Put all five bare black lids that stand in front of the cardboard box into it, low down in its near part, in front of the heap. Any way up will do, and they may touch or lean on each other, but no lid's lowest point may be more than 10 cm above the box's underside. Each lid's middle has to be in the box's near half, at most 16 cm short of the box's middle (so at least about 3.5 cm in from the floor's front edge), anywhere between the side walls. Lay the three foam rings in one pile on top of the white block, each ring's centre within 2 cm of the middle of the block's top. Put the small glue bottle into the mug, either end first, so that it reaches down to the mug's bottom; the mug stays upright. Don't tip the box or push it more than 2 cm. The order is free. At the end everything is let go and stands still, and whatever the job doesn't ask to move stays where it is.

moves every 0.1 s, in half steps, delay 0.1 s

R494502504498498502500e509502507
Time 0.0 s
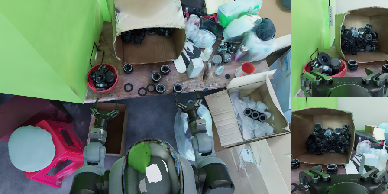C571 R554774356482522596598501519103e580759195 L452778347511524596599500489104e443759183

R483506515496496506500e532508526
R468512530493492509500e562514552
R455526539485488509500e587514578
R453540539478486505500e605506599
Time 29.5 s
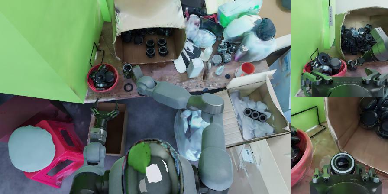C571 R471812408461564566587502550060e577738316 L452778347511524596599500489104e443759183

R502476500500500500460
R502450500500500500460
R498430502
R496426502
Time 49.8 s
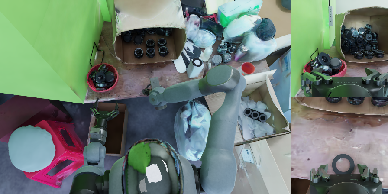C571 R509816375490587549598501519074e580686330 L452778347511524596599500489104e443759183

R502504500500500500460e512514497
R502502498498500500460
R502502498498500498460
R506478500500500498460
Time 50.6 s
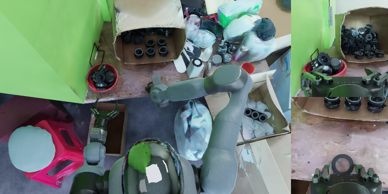C571 R512807376490587549598501519057e585681327 L452778347511524596599500489104e443759183

R541428517
R525458510
R508486503
R502504494
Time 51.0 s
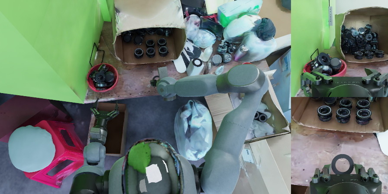C571 R519796380490586550598501519057e593672323 L452778347511524596599500489104e443759183

R502504496
R502502496
hold
hold
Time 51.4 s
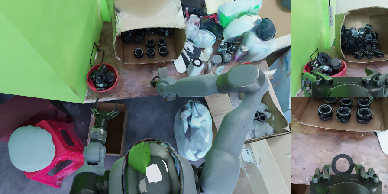C571 R519796379489587549598501520057e593672323 L452778347511524596599500489104e443759183

R515494513e508494495
R551478549504498500490e529478480
R606452591508498497490e553460460
R656432612510498495490e572448441
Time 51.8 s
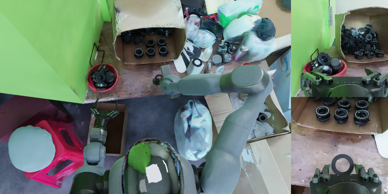C571 R528793386488586549598500522057e599668318 L452778347511524596599500489104e443759183

R688420606506500498490e581446426
R702424579502504498490e581454418
R692432549498508500490e573466421
R654448522496508502490e556478434
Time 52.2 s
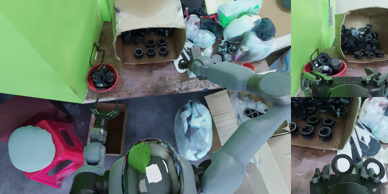C571 R561781401489586550597500522057e612660307 L452778347511524596599500489104e443759183

R597466509498506502490e533488458
R540484505e513496483
R506494504
hold
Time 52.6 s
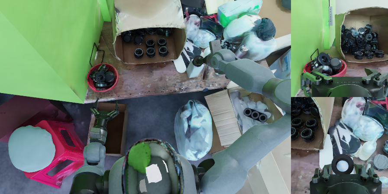C571 R578775402489587549598501519057e619658299 L452778347511524596599500489104e443759183

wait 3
R500516506
R499536510
R499542508500500498490
R498534506
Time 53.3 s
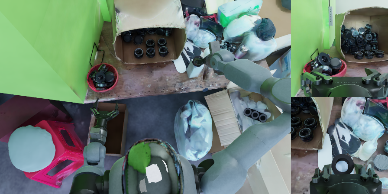C571 R578781403490587549598501519057e618660301 L452778347511524596599500489104e443759183

R498516504502500498518
R498506502500500500518
R501464484500498500515
R504428468500498500505
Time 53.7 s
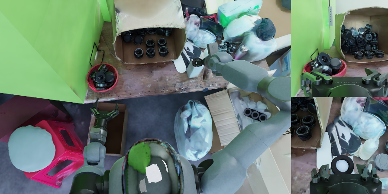C571 R578782403490587549598500519071e617660301 L452778347511524596599500489104e443759183

R509414451e529448432
R510426435e529452424
R505462454
R497488484
